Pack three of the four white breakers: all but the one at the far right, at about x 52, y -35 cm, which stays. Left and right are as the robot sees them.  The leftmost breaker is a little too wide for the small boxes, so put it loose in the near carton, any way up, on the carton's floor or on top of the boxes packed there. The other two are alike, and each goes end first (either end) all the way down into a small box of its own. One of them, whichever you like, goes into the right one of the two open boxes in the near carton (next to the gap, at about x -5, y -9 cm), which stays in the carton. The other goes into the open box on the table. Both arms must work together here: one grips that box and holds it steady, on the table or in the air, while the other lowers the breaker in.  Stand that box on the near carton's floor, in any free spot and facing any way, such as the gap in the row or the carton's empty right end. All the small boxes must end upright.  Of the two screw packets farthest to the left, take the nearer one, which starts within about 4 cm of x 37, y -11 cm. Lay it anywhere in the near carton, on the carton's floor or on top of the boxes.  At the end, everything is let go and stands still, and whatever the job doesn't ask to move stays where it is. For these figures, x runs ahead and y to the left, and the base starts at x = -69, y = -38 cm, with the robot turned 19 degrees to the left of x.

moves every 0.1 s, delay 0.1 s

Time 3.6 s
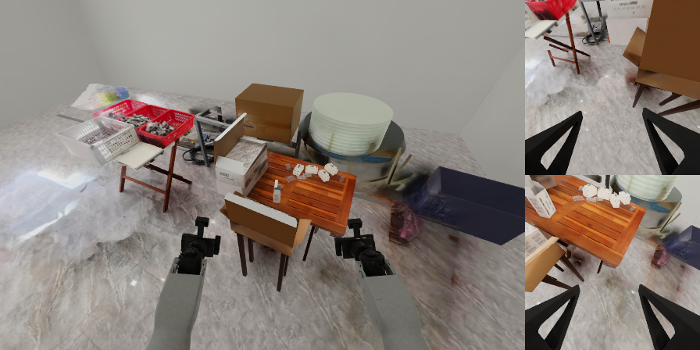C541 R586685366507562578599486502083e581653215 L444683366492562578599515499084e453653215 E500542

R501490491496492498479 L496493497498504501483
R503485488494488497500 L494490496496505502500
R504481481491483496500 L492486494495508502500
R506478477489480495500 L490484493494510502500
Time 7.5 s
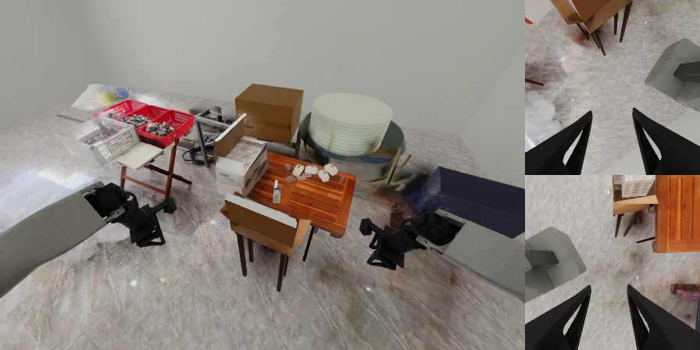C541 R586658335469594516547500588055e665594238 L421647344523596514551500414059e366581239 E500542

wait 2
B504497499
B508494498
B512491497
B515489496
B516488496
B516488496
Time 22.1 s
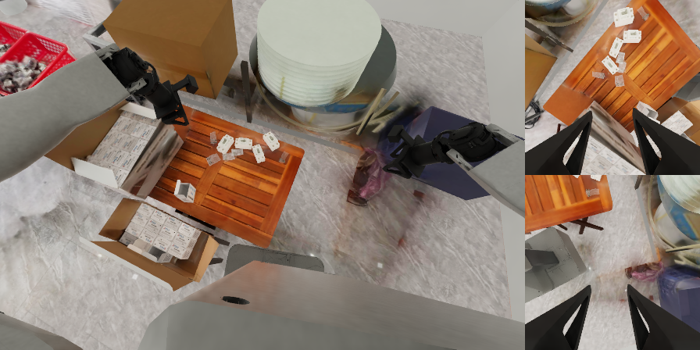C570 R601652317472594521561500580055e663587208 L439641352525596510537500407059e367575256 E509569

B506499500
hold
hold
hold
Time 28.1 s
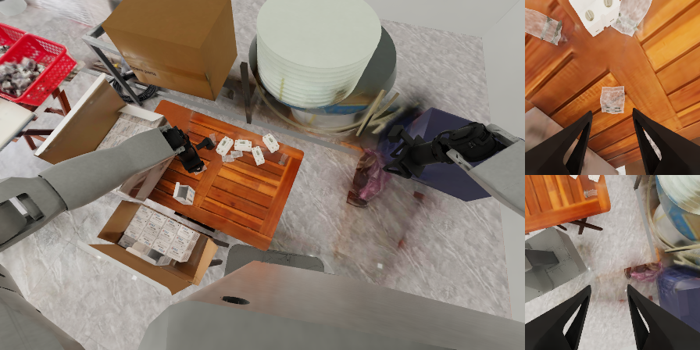C569 R602656317472594521561500579055e663592209 L434706337505600502554499416059e378600256 E509569

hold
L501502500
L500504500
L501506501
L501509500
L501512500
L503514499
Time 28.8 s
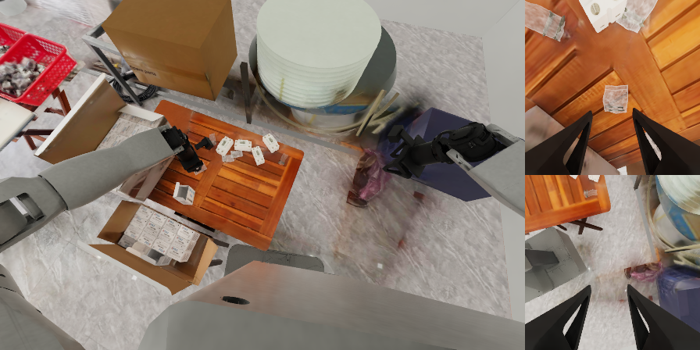C569 R602656317472594521561500579055e663592209 L433707338505600503554500416059e379601256 E509569

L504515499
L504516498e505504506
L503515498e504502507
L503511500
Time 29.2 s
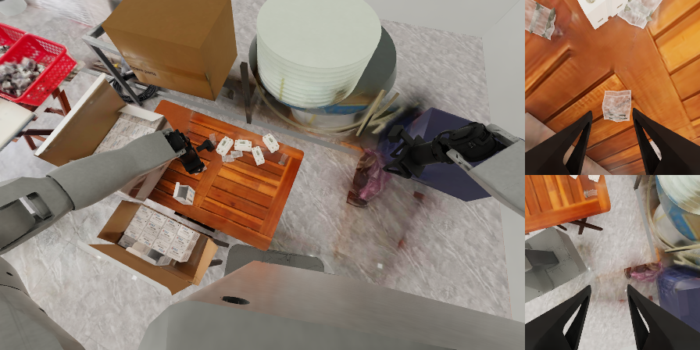C569 R602656317472594521561500579055e663592209 L433712337504600502554500416059e380602257 E509569

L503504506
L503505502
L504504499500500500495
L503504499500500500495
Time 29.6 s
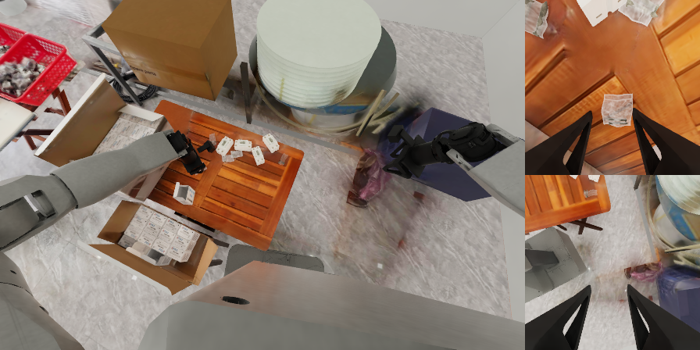C569 R602656317472594521561500579055e663592209 L433714338505600503554500416059e381602258 E509569

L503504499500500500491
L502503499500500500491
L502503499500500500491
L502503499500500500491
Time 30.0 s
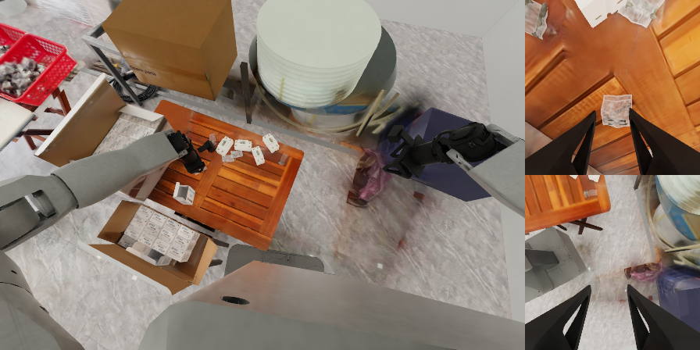C569 R602656317472594521561500579055e663592209 L433714338505600503554500416047e381603258 E509569

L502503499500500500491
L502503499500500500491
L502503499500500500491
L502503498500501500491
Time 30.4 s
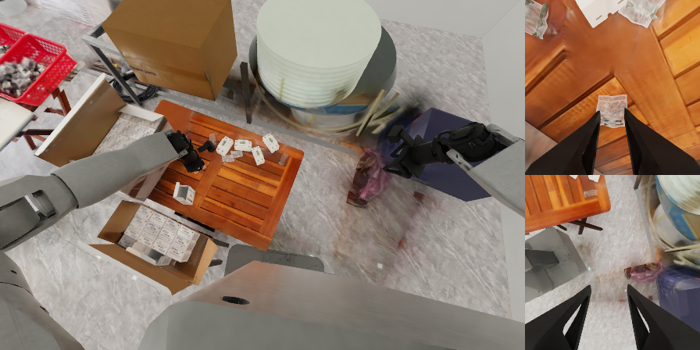C569 R602656317472594521561500579055e663592209 L433714338505600503554500416034e381603258 E509569

L502503499500501500491
L502502500500500500495
L502502500500500500495
L501502500500500500495
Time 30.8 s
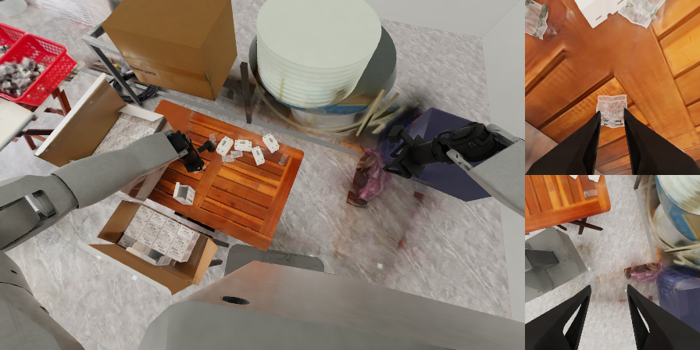C569 R602656317472594521561500579055e663592209 L433714338504600503554500416033e381603258 E509569

L502502500500500500505
L502502500
L502502500
L502503500
L501503499
L501502499
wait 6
L500500500
L500497500
L499491500
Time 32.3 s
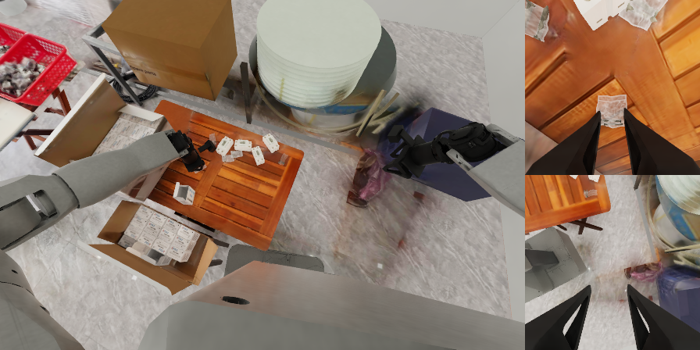C569 R602656317472594521561500579055e663592209 L434714338504600503554500416033e381603258 E509569

L499485499
L498478499
L494473501
L494466499
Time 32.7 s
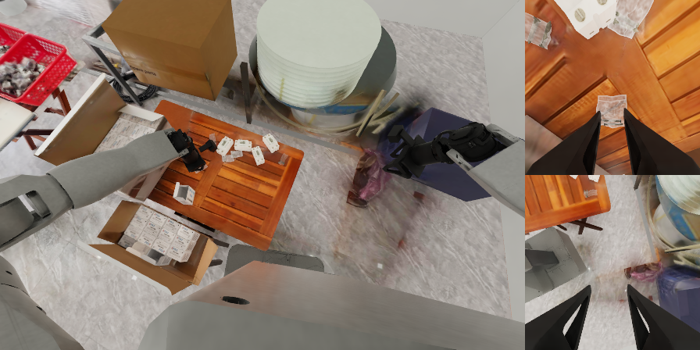C569 R602656317472594521561500579055e663592209 L435707337505600503553500415033e378599258 E509569

L495462495e481472497
L493462485e478467492
L488461481
L485463471
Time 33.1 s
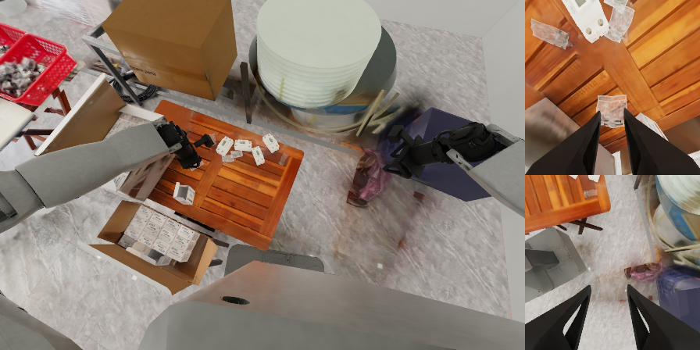C569 R602656317472594521561500579055e663592209 L435694334506600503553500415033e373590256 E509569

L483468459
L481475446
L478480439
L477487434
